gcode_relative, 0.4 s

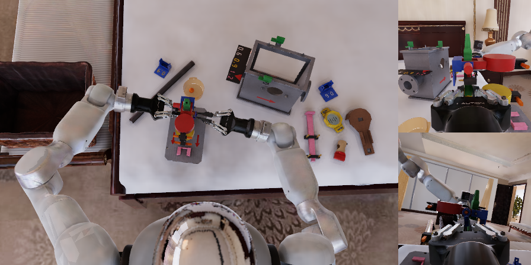R 465 1 182, 21 97 11, 96 -23 18, 10. L 491 40 147, -11 -98 -17, -99 11 -1, 16. Camera 51 11 1278, 31 -1 -95, 0 -100 1

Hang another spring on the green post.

T1 G91 G1 X0.7 Y3.8 Z-3.7 A0.0 B0.0 C0.0 S0.0
T2 G91 G1 X0.0 Y0.0 Z0.0 A0.0 B0.0 C0.0 S0.0
